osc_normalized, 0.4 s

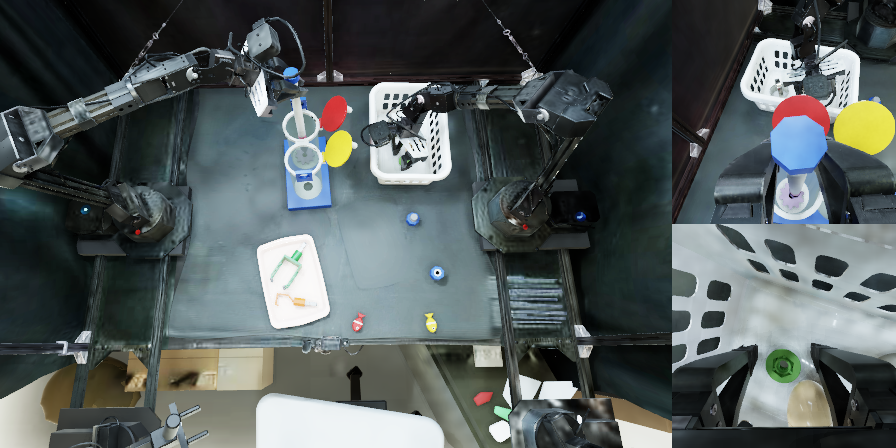R 160 -186 28, -25 18 -95, 94 28 -19, 47. L 183 57 326, 22 -83 -51, -97 -25 -1, 14. Camera -320 -10 1021, 29 0 -96, -1 -100 0

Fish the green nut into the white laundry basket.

[-0.014, 0.000, 0.004, -0.004, 0.000, 0.025, -0.60, 0.005, 0.002, -0.002, -0.001, -0.003, -0.008, 1.00]
